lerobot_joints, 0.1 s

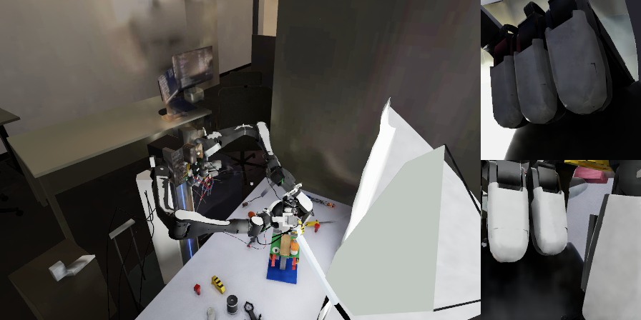R joints -15 -84 80 -92 37 -72, 530 75 217, 73 25 -63, 34 -94 3, 15, tips 34 94 73, 35 53 77, 22 77 10, 38 76 -3, 52 74 -17. L joints 19 -58 61 -123 -41 137, 489 145 139, 11 -78 -61, 90 34 -27, 14, tips 33 -88 72, 34 -47 74, 21 -71 12, 36 -70 -1, 51 -70 -13. Camera 782 -809 1092, -45 72 -53, 85 53 0
{"right_j1.pos": -14.7, "right_j2.pos": -83.9, "right_j3.pos": 79.7, "right_j4.pos": -92.0, "right_j5.pos": 36.8, "right_j6.pos": -71.8, "right_grip.pos": 15, "right_thumb_x.pos": 34.3, "right_thumb_y.pos": 94.2, "right_thumb_z.pos": 72.9, "right_index_x.pos": 35.3, "right_index_y.pos": 53.4, "right_index_z.pos": 77.1, "right_middle_x.pos": 22.3, "right_middle_y.pos": 77.3, "right_middle_z.pos": 9.7, "right_ring_x.pos": 38.3, "right_ring_y.pos": 75.7, "right_ring_z.pos": -3.1, "right_little_x.pos": 51.8, "right_little_y.pos": 74.1, "right_little_z.pos": -17.4, "left_j1.pos": 18.7, "left_j2.pos": -58.0, "left_j3.pos": 60.8, "left_j4.pos": -122.6, "left_j5.pos": -41.5, "left_j6.pos": 136.6, "left_grip.pos": 15, "left_thumb_x.pos": 33.1, "left_thumb_y.pos": -88.5, "left_thumb_z.pos": 72.2, "left_index_x.pos": 33.6, "left_index_y.pos": -47.4, "left_index_z.pos": 73.8, "left_middle_x.pos": 21.2, "left_middle_y.pos": -70.9, "left_middle_z.pos": 11.7, "left_ring_x.pos": 35.5, "left_ring_y.pos": -69.9, "left_ring_z.pos": -0.7, "left_little_x.pos": 51.1, "left_little_y.pos": -69.6, "left_little_z.pos": -12.6}

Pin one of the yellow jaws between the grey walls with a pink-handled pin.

{"right_j1.pos": -15.3, "right_j2.pos": -84.2, "right_j3.pos": 79.9, "right_j4.pos": -91.4, "right_j5.pos": 36.7, "right_j6.pos": -72.6, "right_grip.pos": 0, "right_thumb_x.pos": 34.3, "right_thumb_y.pos": 94.3, "right_thumb_z.pos": 72.9, "right_index_x.pos": 35.3, "right_index_y.pos": 53.3, "right_index_z.pos": 77.1, "right_middle_x.pos": 22.3, "right_middle_y.pos": 77.3, "right_middle_z.pos": 9.8, "right_ring_x.pos": 38.3, "right_ring_y.pos": 75.7, "right_ring_z.pos": -3.1, "right_little_x.pos": 51.8, "right_little_y.pos": 74.1, "right_little_z.pos": -17.4, "left_j1.pos": 18.7, "left_j2.pos": -58.0, "left_j3.pos": 60.8, "left_j4.pos": -122.6, "left_j5.pos": -41.5, "left_j6.pos": 136.6, "left_grip.pos": 0, "left_thumb_x.pos": 33.1, "left_thumb_y.pos": -88.6, "left_thumb_z.pos": 72.2, "left_index_x.pos": 33.6, "left_index_y.pos": -47.3, "left_index_z.pos": 73.8, "left_middle_x.pos": 21.3, "left_middle_y.pos": -70.9, "left_middle_z.pos": 11.7, "left_ring_x.pos": 35.5, "left_ring_y.pos": -69.9, "left_ring_z.pos": -0.6, "left_little_x.pos": 51.1, "left_little_y.pos": -69.6, "left_little_z.pos": -12.6}
